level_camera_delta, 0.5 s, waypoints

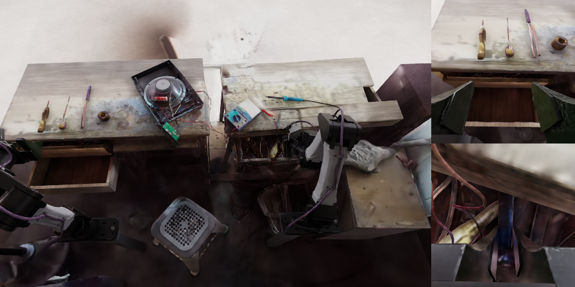R 334 1048 549, -33 58 74, 92 1 40, 21. L -695 790 421, -5 25 97, 100 -2 5, 87. Camera 933, 0 88 47, 100 0 0

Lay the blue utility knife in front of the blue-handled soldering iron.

R501495499500501499479 L500500500500500501500
